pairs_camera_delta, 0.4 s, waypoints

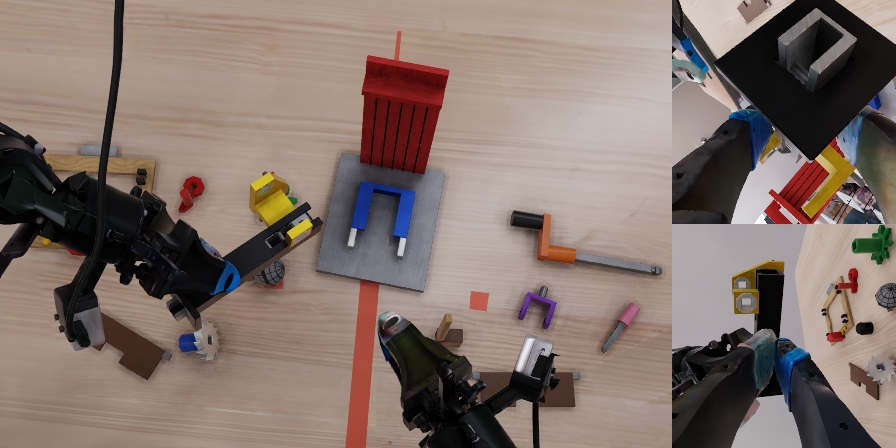R 45 85 747, -52 -73 44, 10 46 88, 0. L -97 41 760, 72 37 58, -49 -31 81, 34. Camera 909, 0 -33 -94

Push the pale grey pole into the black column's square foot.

L: position x=-17 y=+6 z=-13 rotation rx=+1.8 ry=-3.9 rz=+2.7 grip=-34
